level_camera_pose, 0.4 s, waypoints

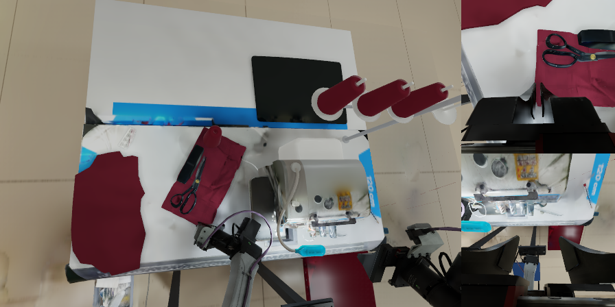R 511 541 -152, 1 88 47, 100 -1 1, 87. L 54 828 -98, -77 51 38, 39 -11 92, 9. Camera 852, 20 96 20, 98 -20 0
R628635212501588547600499501087 L514707226423551538539489592009

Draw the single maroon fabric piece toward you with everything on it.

L514705219423552535541498591000
